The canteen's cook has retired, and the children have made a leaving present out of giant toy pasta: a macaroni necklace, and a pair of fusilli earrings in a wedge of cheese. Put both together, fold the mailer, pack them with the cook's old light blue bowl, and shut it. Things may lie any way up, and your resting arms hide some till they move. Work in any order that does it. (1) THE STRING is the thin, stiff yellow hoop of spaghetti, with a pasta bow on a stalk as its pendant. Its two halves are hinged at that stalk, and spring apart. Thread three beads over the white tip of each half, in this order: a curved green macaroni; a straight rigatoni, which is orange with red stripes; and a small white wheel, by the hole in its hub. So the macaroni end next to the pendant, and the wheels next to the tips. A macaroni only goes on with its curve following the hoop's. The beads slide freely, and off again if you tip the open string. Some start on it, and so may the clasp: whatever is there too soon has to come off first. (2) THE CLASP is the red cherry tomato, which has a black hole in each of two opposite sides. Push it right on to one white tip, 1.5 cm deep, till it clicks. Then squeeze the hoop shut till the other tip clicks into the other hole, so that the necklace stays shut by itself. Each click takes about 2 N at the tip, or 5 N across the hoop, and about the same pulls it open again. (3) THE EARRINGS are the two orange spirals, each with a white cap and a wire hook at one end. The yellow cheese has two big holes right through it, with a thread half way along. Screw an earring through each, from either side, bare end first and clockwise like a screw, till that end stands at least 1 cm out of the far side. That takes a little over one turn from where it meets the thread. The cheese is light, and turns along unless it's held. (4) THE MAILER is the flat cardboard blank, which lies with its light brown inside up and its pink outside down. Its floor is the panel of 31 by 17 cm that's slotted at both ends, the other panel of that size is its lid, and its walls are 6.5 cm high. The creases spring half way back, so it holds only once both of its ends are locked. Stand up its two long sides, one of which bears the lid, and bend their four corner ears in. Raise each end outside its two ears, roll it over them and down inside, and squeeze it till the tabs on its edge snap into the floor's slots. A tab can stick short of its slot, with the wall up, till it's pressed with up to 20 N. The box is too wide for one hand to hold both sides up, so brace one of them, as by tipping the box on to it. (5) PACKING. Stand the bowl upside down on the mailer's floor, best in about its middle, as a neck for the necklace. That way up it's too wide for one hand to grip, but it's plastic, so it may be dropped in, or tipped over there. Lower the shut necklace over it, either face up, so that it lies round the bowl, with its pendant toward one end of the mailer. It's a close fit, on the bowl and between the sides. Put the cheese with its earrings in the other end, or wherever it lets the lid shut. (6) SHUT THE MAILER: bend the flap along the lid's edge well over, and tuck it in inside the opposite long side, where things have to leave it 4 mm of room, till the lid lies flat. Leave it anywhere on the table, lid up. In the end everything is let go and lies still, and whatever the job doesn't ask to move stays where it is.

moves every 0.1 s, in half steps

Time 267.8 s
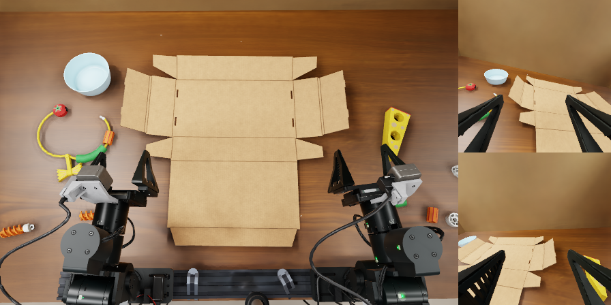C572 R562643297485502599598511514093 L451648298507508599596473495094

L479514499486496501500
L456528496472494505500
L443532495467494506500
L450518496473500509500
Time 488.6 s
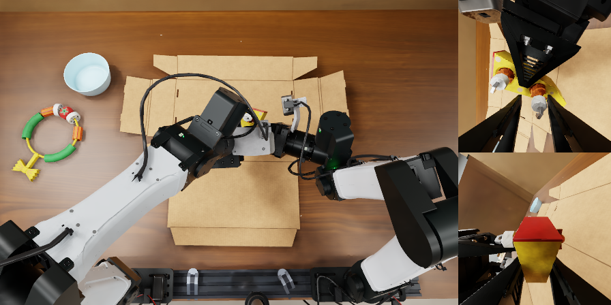C572 R510668317409522536536585539032 L506665310533585541511540409039

R506506509 L509494494439366428500
R504506507 L509494494439364427500
R503506505 L509496494439364427500
R501504504 L508494492439364427500
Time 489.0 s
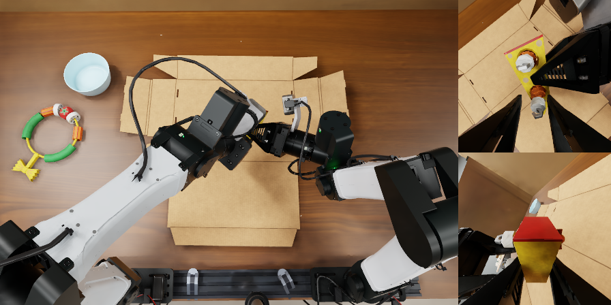C572 R511668318410522538537585538032 L506665311533585541575503433039

R500504502 L508496492437364427500
L508496492437364427500
L508496492439364427500
L508496490439364428500
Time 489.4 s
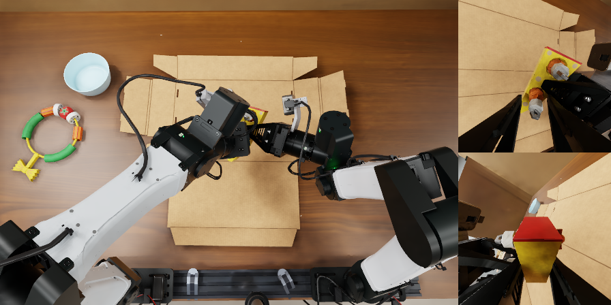C572 R511668318410523538537585538032 L506664312533585541591460509039

L508496490437366429500
L506496490437366427500
L506496490454404445500
L508496490471444464500
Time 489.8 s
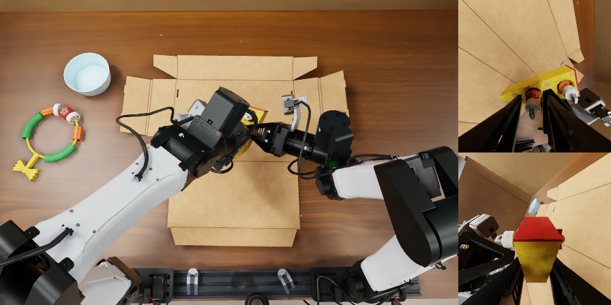C572 R511668318410523538537585538032 L506664312533585540554448566039

L508498490485476481469
L508498490491494490469
L508498490494502493486
L508498490497504495491
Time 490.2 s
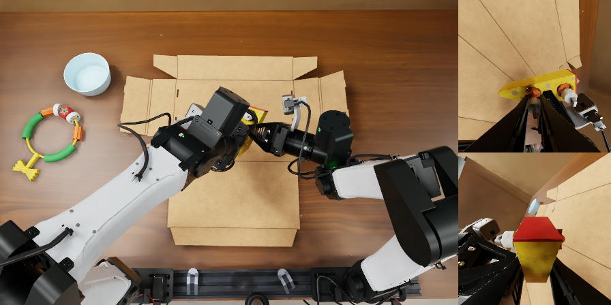C572 R511668319411523538538585537032 L506664313533585541547448571018

L508498490514544513491
R500496498 L506498490529584534491
R497496497 L504498491543616551490
R498494499 L504498491554632559490
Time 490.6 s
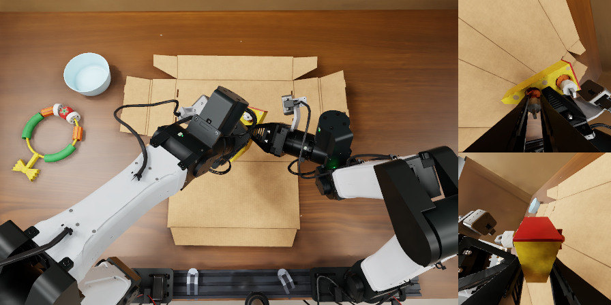C572 R510668318410523538537585537032 L506664312534585540568448552018

R500492498 L502498493557640564490
R500492500 L501498494559644566490
R500490502 L499498496562646567490
R500490502504504499490 L497498497562646569490
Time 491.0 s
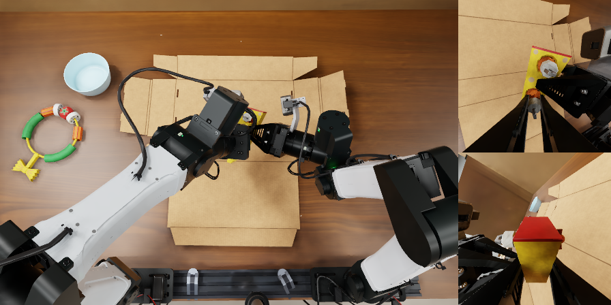C572 R510668317409523536536586537032 L507664311536585539593468484018

R503488503504506499490 L497498497564646569490
R503488503504506499490 L498498499564646569490
R503488503503506497490 L496498499565644571490
R503488503503506497490 L496498499565644571490
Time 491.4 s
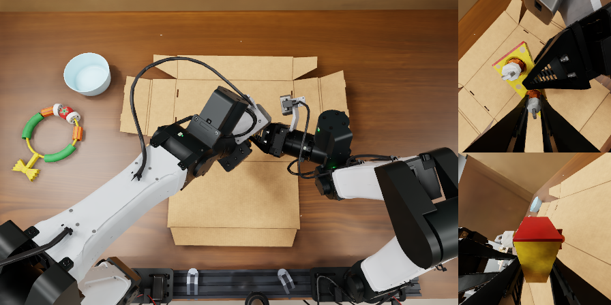C572 R510668317409523536536586537032 L508665310537585538556512418018

R502488501504506499490 L494498501567644570490
R502488501504506499490 L495496503567644570490
R502490500 L493496504569644570490
R501492498 L493496504569644572490
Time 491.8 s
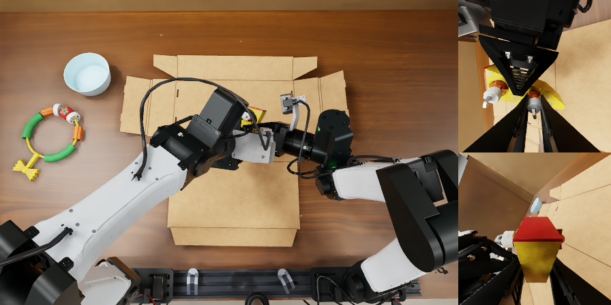C572 R509666318410522537536585538032 L508665309538585537485545412018

R501494498 L493496504550604554490
R503496497 L493496504533564535490
R503498497 L495496505519534520490
R503498497 L495494505514520513490
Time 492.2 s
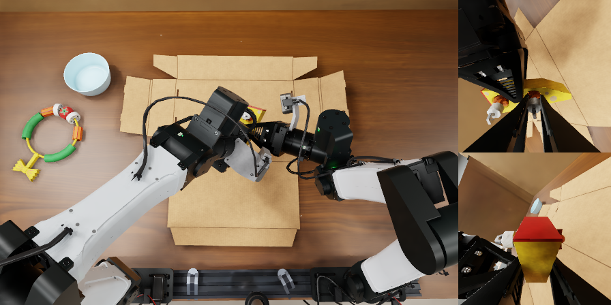C572 R509666318410522537537585538032 L507666309538585537451552430018

R503498497 L495496505510512508490
R503498497 L495496505508506506490
R503500495 L497496503505502505490
R503500495 L495496503
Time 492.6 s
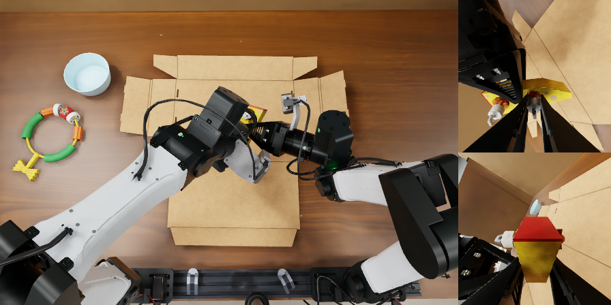C572 R510666318411523539538584538032 L507665309538585538447553434018

R501502496 L495496503
R499502496 L495496503
L495496503
L495496503
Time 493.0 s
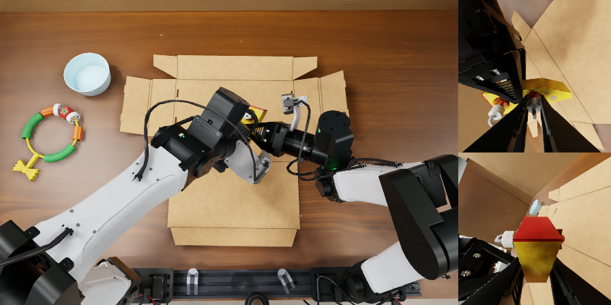C572 R510666318411523539538585537032 L507665309537585538446553435018

L495496505
L495496503
L497496503
L497496503
L499496502
L499496502
L499496502
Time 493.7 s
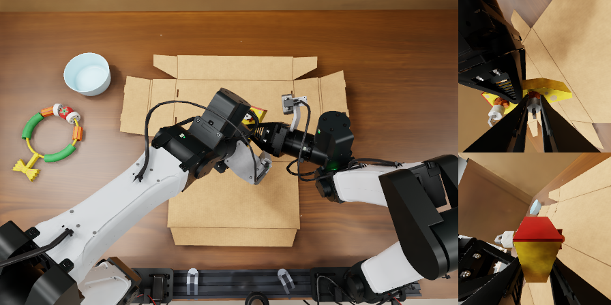C572 R510666318411522539538585537032 L507665309537585538446553435018

L499496502
L499496502
L499498502
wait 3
R529498493499494486490 L499498502500500500519
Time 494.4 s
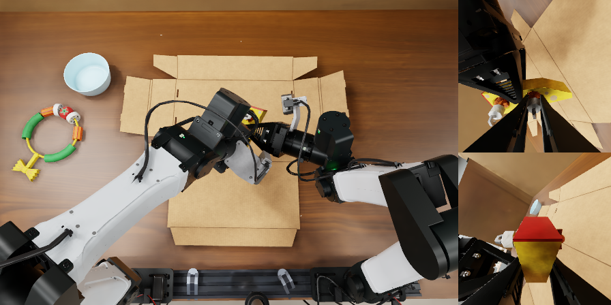C572 R510667317411525538539585535032 L507665309536585538446552434021

R558494486500488473490 L499498502500500500519
R556476494511486477490 L502496501501502498512
R551444506532478480490 L500476482496506493500
R551442508534472477490 L488456466491506490500
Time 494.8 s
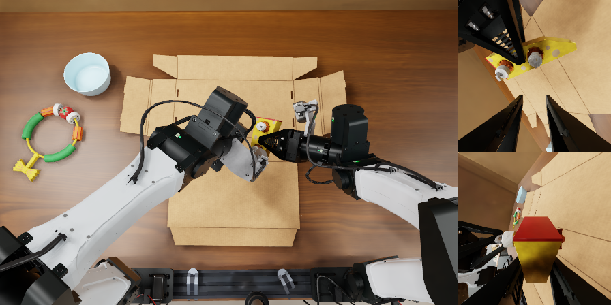C572 R519671312415542531550583525032 L504664310532585542447553434035

R549446508534474479490 L485452465491504490500
R553446514542470477490 L476472479489496480500
R562454509536468472490 L463506484479490474500
R551456516538472478490 L467526481474492480500
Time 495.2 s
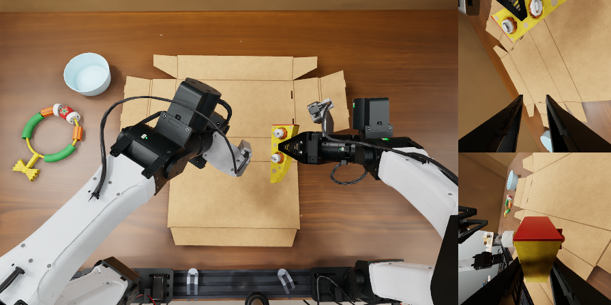C572 R531670308419556519559575529032 L494655310533583545456556429035

R555460522543470475490 L466546471470492477500
R567472514534472471490 L462554470467490473500
R560478518531476474490 L470550470470492477500
R565488523532474470490 L473544474471492472488
